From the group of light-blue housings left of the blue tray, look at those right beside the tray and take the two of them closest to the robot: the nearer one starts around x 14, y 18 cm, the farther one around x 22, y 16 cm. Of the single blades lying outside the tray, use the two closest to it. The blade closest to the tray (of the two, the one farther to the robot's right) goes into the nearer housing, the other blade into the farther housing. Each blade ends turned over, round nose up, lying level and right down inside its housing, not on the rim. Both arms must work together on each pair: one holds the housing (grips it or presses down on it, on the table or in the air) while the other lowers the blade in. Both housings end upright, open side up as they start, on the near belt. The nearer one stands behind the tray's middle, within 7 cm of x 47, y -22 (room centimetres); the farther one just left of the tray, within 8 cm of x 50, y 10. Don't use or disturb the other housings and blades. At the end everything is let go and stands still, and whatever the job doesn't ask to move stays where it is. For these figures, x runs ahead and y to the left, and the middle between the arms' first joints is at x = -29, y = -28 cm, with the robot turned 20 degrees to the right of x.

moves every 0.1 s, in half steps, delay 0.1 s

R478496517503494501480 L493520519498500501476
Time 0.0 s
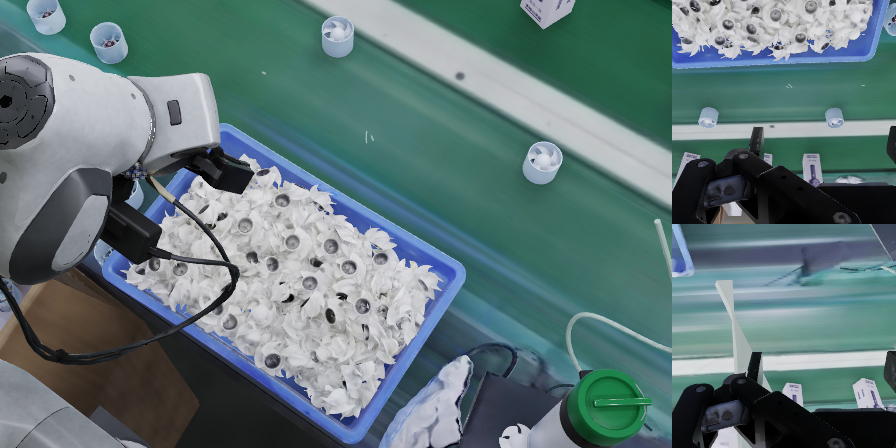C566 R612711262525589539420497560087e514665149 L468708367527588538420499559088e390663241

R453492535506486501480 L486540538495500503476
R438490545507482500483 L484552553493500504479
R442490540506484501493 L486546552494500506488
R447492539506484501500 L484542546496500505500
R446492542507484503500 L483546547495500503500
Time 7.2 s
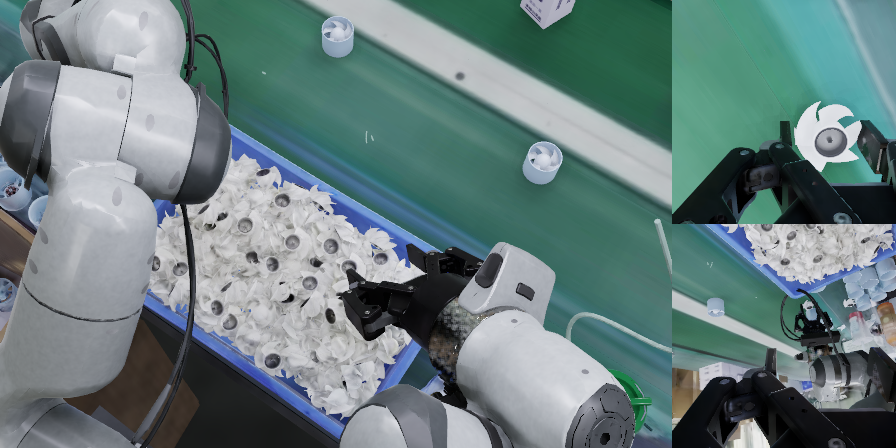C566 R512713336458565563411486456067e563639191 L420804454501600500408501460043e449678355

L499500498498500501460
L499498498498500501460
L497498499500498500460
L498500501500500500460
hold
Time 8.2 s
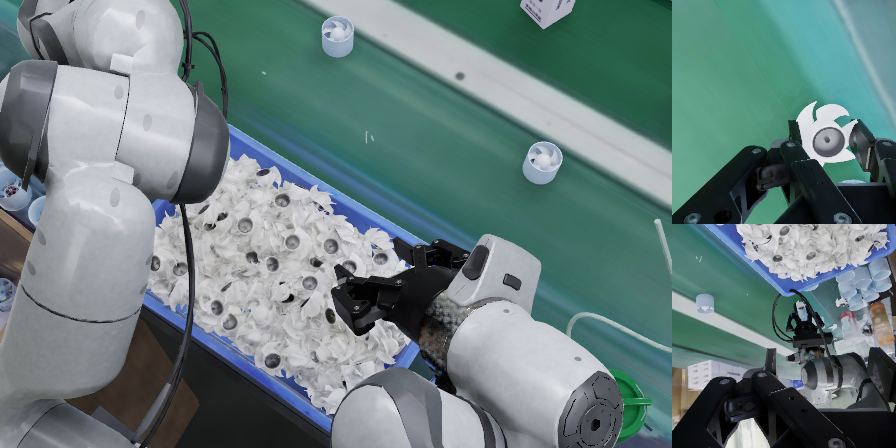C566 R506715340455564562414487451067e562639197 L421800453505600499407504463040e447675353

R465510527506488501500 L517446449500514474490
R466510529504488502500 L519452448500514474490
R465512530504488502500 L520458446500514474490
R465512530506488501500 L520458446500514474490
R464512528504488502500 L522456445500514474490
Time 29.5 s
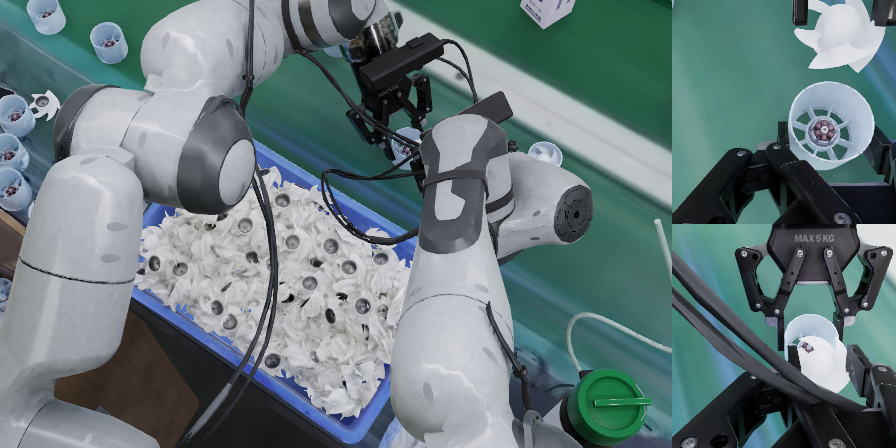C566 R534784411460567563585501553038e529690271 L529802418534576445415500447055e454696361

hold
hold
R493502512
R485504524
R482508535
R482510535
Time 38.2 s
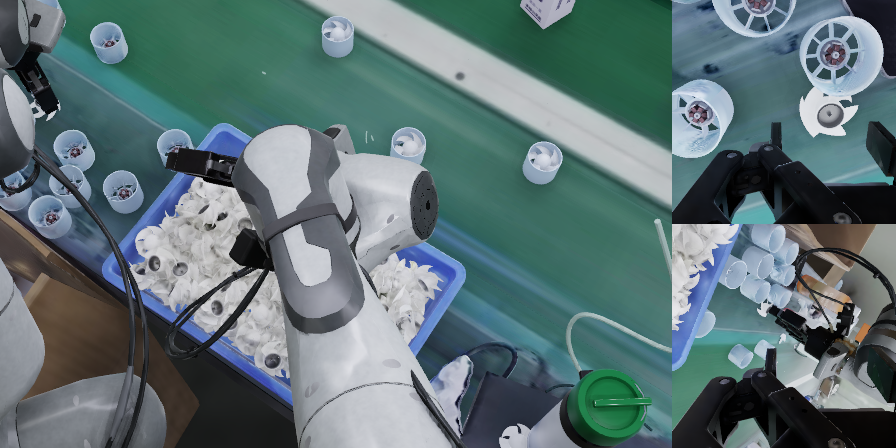C566 R455736377422550538441421483067e521659245 L384794439500600499444500583064e408663344

R498498497
hold
hold
hold
hold
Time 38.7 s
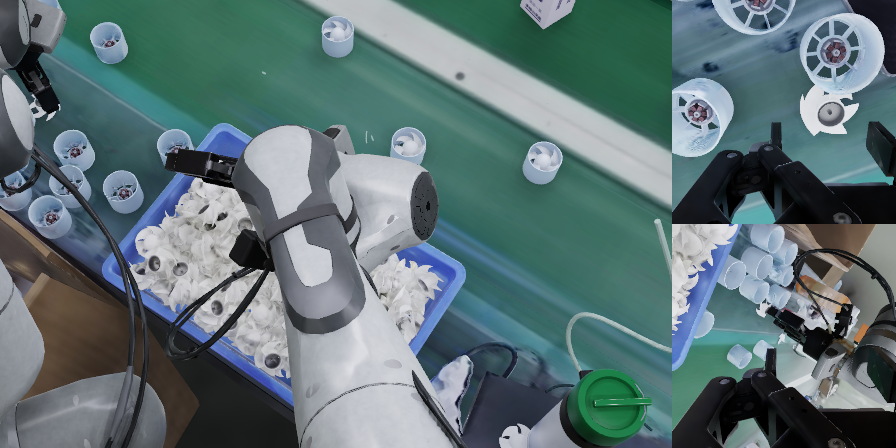C566 R454736377422550538441421482067e521659245 L384795439500600500444500583064e407663344

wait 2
R502500499534478483500 L497504502
R500500500568456466500 L492508503
R501500502560462471500 L491518504
R500502500542474480500 L491524504
R500502500532478484500 L493524504
R500500500526484488500 L495518503
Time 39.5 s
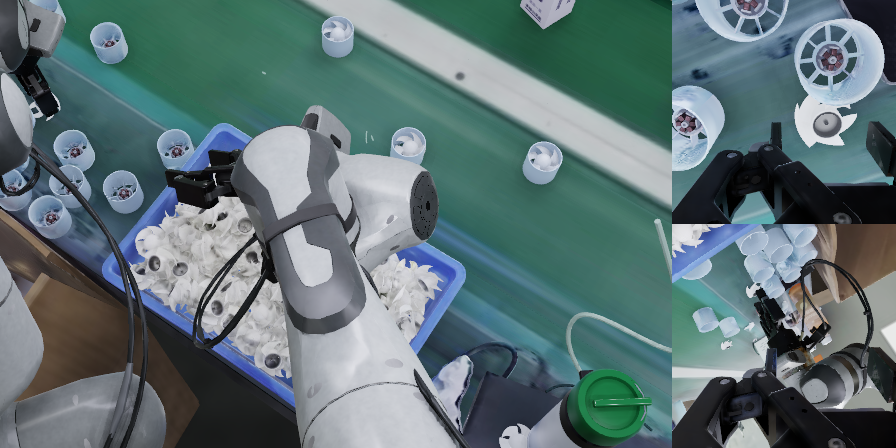C566 R454736377422550538440458432067e521659245 L382799440500600500444500583064e406666346

R501500502522486490500 L496512500
R500500500513492494500 L496506500
R498500501527482487500 L497508499
R498500501549468476500 L498512501
R501500502549468476500 L500514500
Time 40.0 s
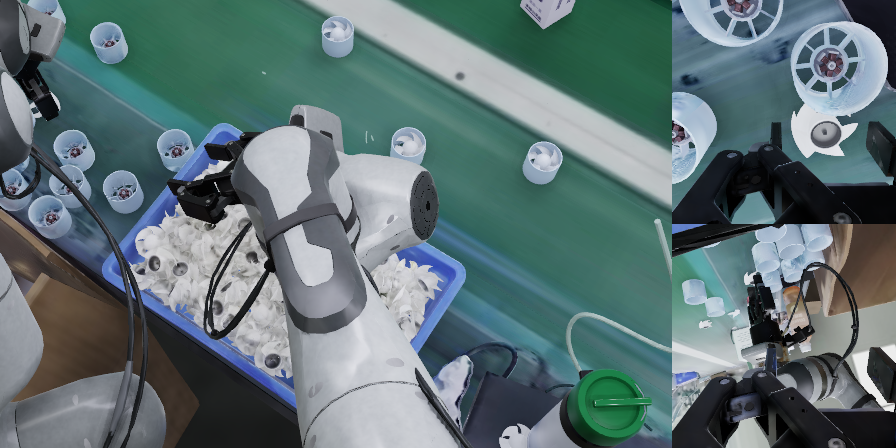C566 R454736377422550538451488414067e521659245 L382802440500600500444500583064e405667347

R501500502524486489500 L498508501500500500460
L498502501500500500460
L497500499500500500460
L499500498500500500460
L499500498500500500460
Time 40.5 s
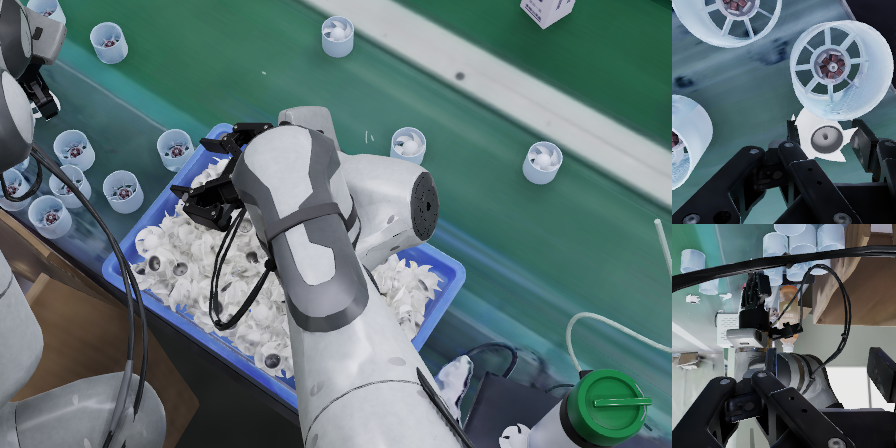C566 R454736377422550538456500410067e522659245 L382803440500600500444500583039e405668348

L502500499500500500461
L502500499500500500461
L504490500499500498461
L507480503
L530446490492496491490
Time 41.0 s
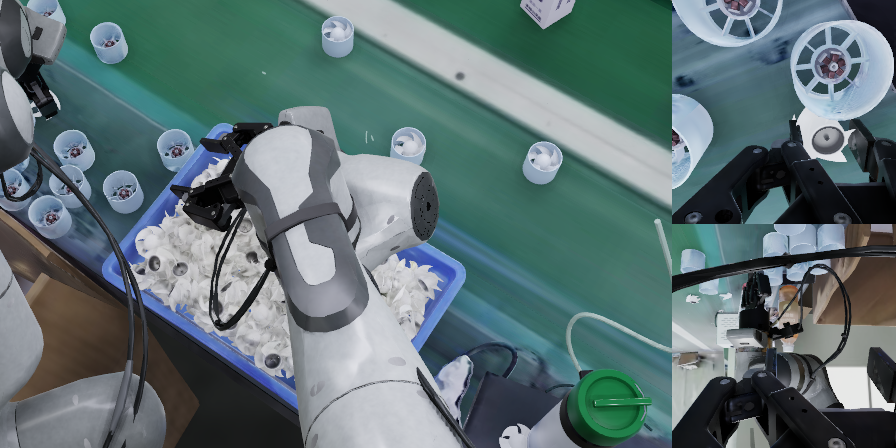C566 R454736377422550538456500410067e522659245 L382802441500600500444501583039e406667347

L550422477486494485490
L561416458483492480490
L561430447483490480490
L561448439482490476490
L562444441480490477490
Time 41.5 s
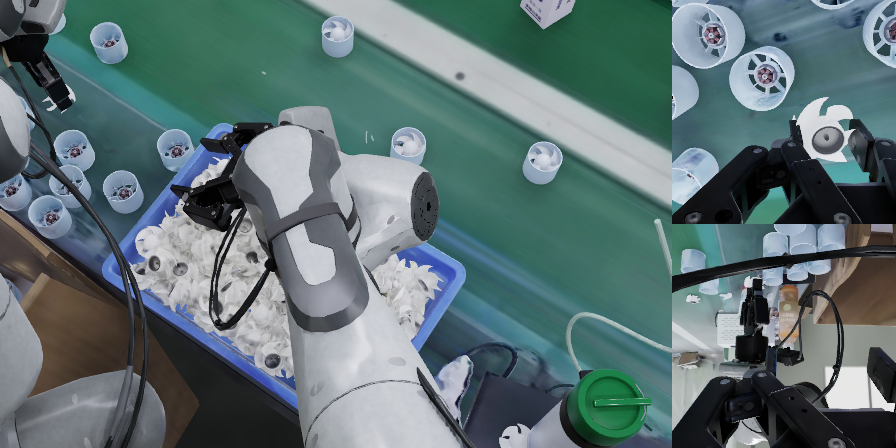C566 R454736377422550538456500410067e522659245 L397784430518597485439523576039e408659340

L556444443479488475490
L552450448479488475490
L550456449478488474490
L551454450478488474490
L553448449479488475490
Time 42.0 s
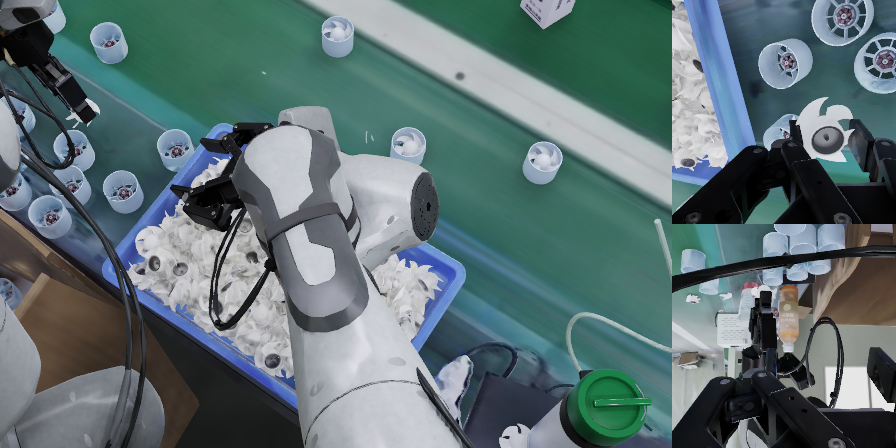C566 R454736377422550538456500410067e522659245 L411771416542586470440551562039e409654334

L553446446479488475490
L556448443479488475490
L557450444479488475490
L556450443479488475490
L556448443479488475490
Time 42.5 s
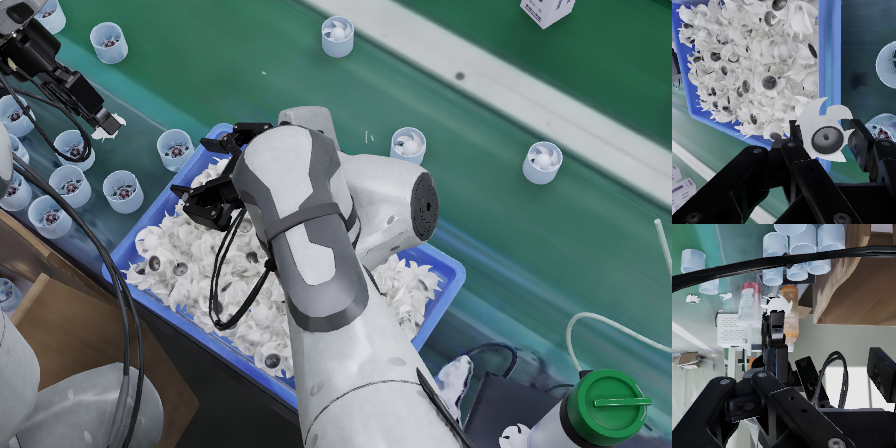C566 R454736377422550538456500410067e522659245 L426757401564566460449575543039e409651329

L556448443479488475490
L555448445479488475490
L551452450480490477490
L546456454481490479490
L549456454481490479490
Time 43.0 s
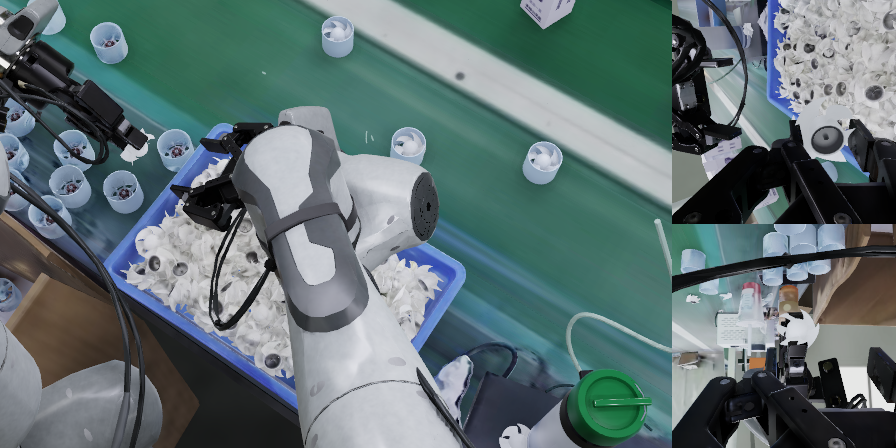C566 R454736377422550538456500410067e522659245 L440744387580542457465591523039e411647323

L551454450481488479490
L528474470490492488490
L506492491
L498500504
hold
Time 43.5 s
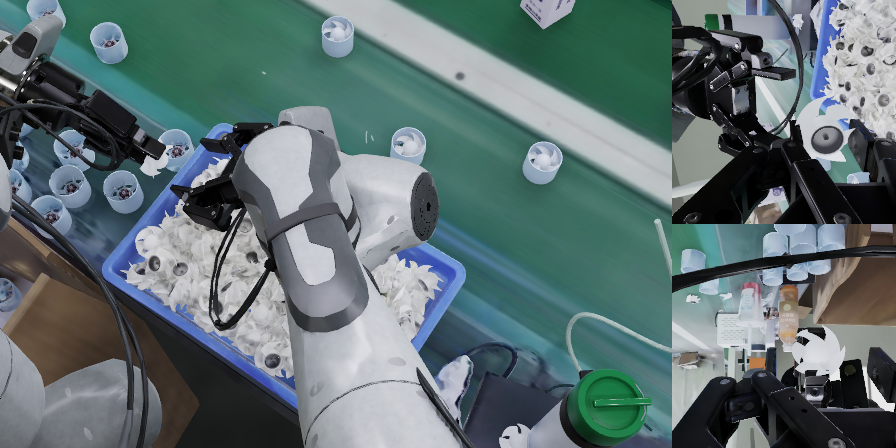C566 R454736377422550538456500410067e521659245 L446739381586531459472595514039e412645319

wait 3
R494502502
R485504503499502498500
R477510508
R476512511499504498500
R482512512
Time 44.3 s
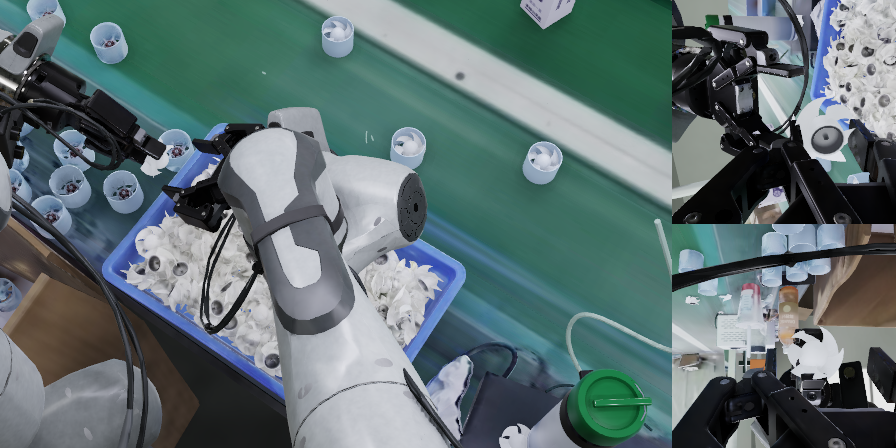C566 R450738377423551539455499411067e520660246 L446739381586531459473595514039e412645320

R485506510
R487504509498502501500
R493504507
R493506507
R488506508
